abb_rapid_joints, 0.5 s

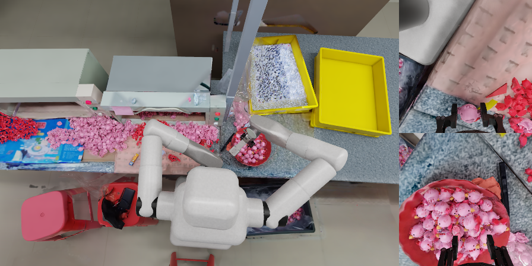R joints 110 45 -133 -106 11 7 58, 368 -212 115, 0 0 -100, 70 71 0, 46. L joints -88 6 121 -107 38 -29 -59, 257 -20 22, 13 -1 -99, 79 61 10, 37. Camera 21 40 1277, 32 2 -95, 6 -100 1
T_ROB_R: MoveAbsJ [110.0,45.0,-132.7,-106.0,11.4,6.8,57.6], vmax, fine, tool0;
T_ROB_R: g_MoveTo 46.0;
T_ROB_L: MoveAbsJ [-88.0,6.4,121.2,-107.4,38.1,-28.9,-58.7], vmax, fine, tool0;
T_ROB_L: g_MoveTo 37.4;

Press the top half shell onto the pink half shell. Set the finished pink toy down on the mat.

T_ROB_R: g_MoveTo 44.8;
T_ROB_L: MoveAbsJ [-92.1,7.6,118.5,-110.4,33.5,-30.1,-60.7], vmax, fine, tool0;
T_ROB_L: g_MoveTo 29.3;
